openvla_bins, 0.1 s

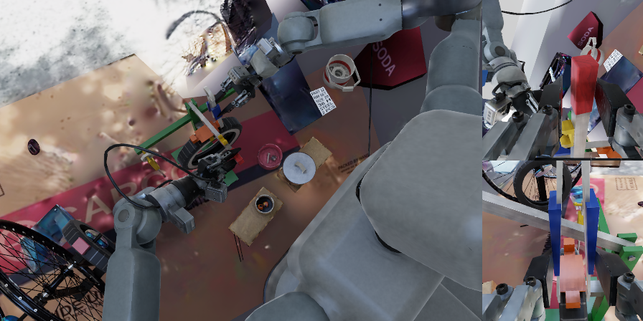R -69 -144 1034, -72 61 33, -58 -79 20, 36. L -9 -15 926, 72 -51 48, 4 72 69, 26. Camera 1365, 0 -25 -97

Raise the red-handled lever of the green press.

128 127 128 128 128 128 104 128 128 128 128 128 128 62
